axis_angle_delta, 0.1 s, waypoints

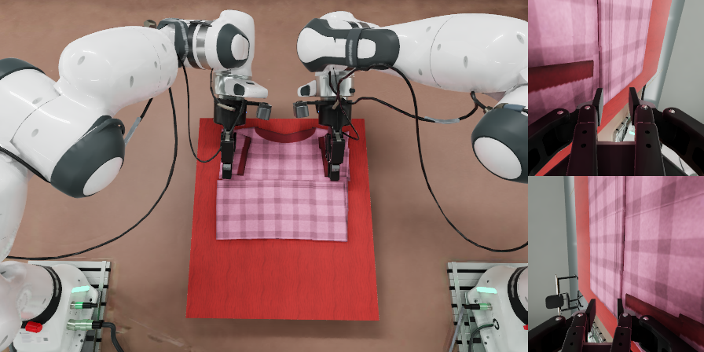R 271 -125 114, -87 0 -49, 49 0 -87, 31. L 277 127 114, -85 8 -51, -52 -5 85, 31. Camera -48 24 1033, 32 2 -95, 0 -100 -2

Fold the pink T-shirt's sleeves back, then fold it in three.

right position: -0.2 0.1 1.2; rotation: -0.76 0.63 0.15 0.7
left position: -0.5 -1.2 1.2; rotation: -0.88 0.48 0.06 4.0; gripper: 3.1
